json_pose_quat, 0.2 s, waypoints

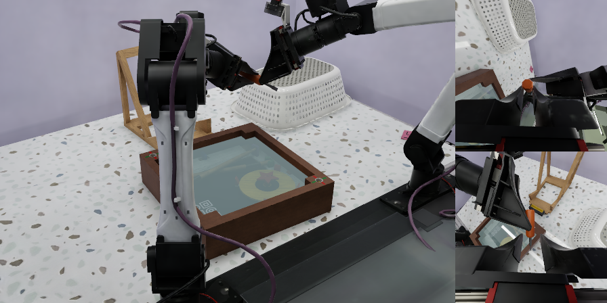R 327 -117 215, 61 65 -46, 63 -75 -22, 42. L 348 -86 214, 27 -89 -36, -16 -41 90, 20. Camera -515 570 654, 71 -49 -51, -57 -82 0
{"right": {"position": [0.327, -0.117, 0.215], "rotation": [0.264, -0.820, -0.238, -0.450], "gripper": 0.042}, "left": {"position": [0.348, -0.086, 0.214], "rotation": [0.541, 0.826, 0.008, 0.161], "gripper": 0.020}}

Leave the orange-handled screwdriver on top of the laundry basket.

{"right": {"position": [0.330, -0.111, 0.217], "rotation": [0.270, -0.815, -0.238, -0.454], "gripper": 0.000}, "left": {"position": [0.347, -0.086, 0.214], "gripper": 0.000}}
